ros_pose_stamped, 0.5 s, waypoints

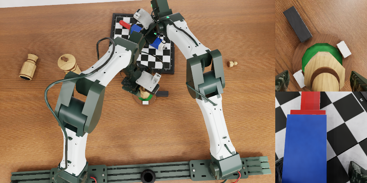R 576 -13 29, 36 46 -81, 79 -62 0, 73. L 313 0 56, -25 -34 -91, -81 59 0, 71. Camera 8 26 895, 33 0 -94, -5 -100 -1
right_pose: {position: {x: 0.5764, y: -0.0133, z: 0.0293}, orientation: {x: -0.855, y: -0.416, z: -0.278, w: 0.136}}
right_gripper: {position: 0.0730}
left_pose: {position: {x: 0.3129, y: 0.0005, z: 0.0561}, orientation: {x: 0.443, y: -0.871, z: 0.098, w: 0.191}}
left_gripper: {position: 0.0710}

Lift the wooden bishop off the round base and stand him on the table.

right_pose: {position: {x: 0.5749, y: -0.0100, z: 0.0313}, orientation: {x: -0.853, y: -0.421, z: -0.277, w: 0.134}}
right_gripper: {position: 0.0739}
left_pose: {position: {x: 0.3054, y: -0.0025, z: 0.0532}, orientation: {x: 0.438, y: -0.873, z: 0.092, w: 0.196}}
left_gripper: {position: 0.0287}
